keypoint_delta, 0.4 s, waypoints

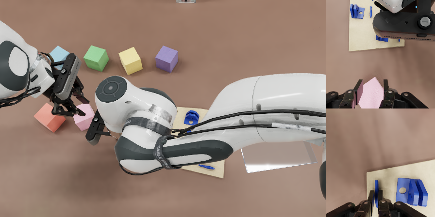R -136 855 307, -1 100 -3, 25 3 97, 8. L -283 754 407, 37 93 -7, -18 0 -98, 36. Camera 876, -5 88 47, 100 5 0

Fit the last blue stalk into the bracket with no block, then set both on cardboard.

R500500503504501514501499500 L501500501500501505498501496
